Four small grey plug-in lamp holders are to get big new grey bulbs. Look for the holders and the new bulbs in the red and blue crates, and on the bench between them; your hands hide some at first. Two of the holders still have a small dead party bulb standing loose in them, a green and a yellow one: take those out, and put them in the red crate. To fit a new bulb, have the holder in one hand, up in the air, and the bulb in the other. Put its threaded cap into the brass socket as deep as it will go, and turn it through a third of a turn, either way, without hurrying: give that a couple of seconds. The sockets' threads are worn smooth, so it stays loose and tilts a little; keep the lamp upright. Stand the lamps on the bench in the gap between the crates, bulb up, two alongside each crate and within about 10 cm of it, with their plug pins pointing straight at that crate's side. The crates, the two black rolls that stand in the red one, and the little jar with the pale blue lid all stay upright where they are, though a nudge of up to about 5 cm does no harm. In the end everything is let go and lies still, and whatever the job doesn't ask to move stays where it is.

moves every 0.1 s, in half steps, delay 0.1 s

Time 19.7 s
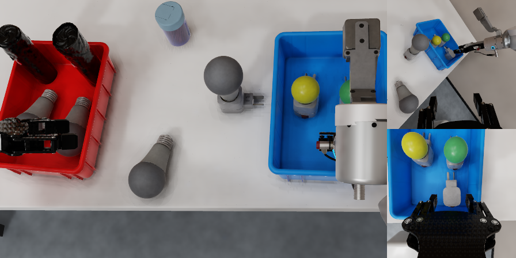C566 R522694321503594534400500508049e552627225 L435648316585550516549434444061e341613235

hold
hold
hold
R500526500 L518508498
R500552500 L536514497
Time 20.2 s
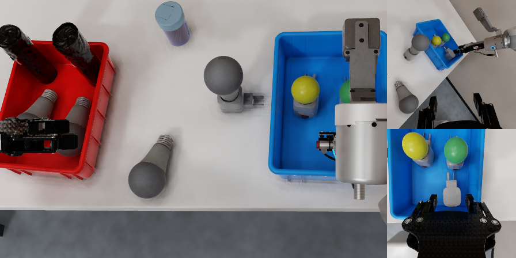C566 R522694321503594535400500508049e552627225 L436648316585550516549434444061e341613236

R499560494 L551520491
R497550494 L554522493
R498536498 L546520494
R498526498 L536518495
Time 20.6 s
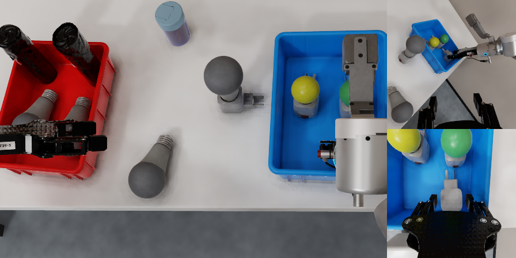C566 R522704321503594535400500507049e551630224 L444651315585550516549434443061e345615238

R500518498e499494504 L526516499e511498511
R500514498e501492506 L524516501e511496511
R504506499500502500460 L517510504
R502500502500502500460 L514506502
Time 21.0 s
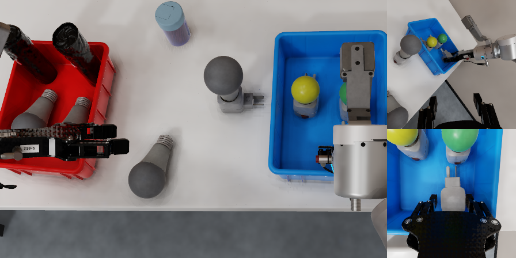C566 R521707320502594534400500507044e550629225 L450654315585550516549434443061e347616240

R502500502500500500463 L506504503
R502500502500500500462 L502504502
R500500500500500500462
hold
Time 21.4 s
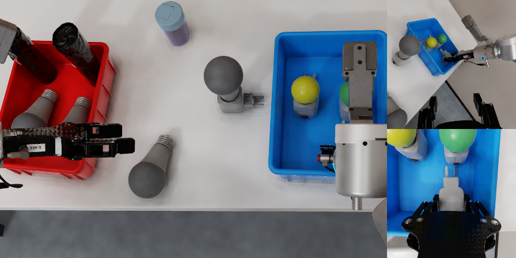C566 R522707321502594534400500508038e551629225 L451655315585550516549434444061e348616240

R500482500
R500464500
R497434504504496499490
R495418505508492497490
R480426505523480493490
